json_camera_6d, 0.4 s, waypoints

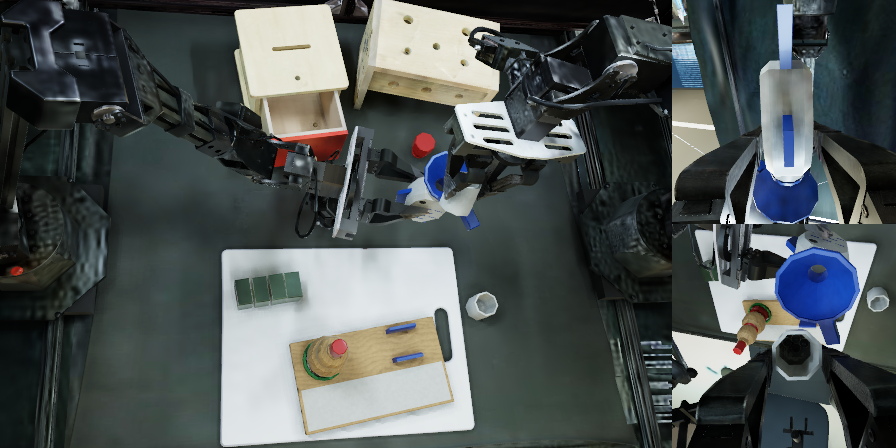R 143 -39 657, -39 45 80, 91 3 42, 35. L 116 -36 782, 97 21 11, 16 -92 35, 33. Camera 863, 17 -32 -93
{"right": {"position": [0.143, -0.039, 0.657], "rotation": [-0.164, -0.891, 0.423, 0.907, 0.032, 0.419], "gripper": 0.035}, "left": {"position": [0.116, -0.036, 0.782], "rotation": [-0.170, 0.320, 0.932, 0.162, -0.924, 0.346], "gripper": 0.033}}

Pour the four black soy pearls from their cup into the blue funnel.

{"right": {"position": [0.139, -0.034, 0.667], "rotation": [-0.215, -0.783, 0.583, 0.889, 0.090, 0.449], "gripper": 0.023}, "left": {"position": [0.116, -0.037, 0.781], "rotation": [-0.172, 0.317, 0.933, 0.164, -0.924, 0.345], "gripper": 0.021}}
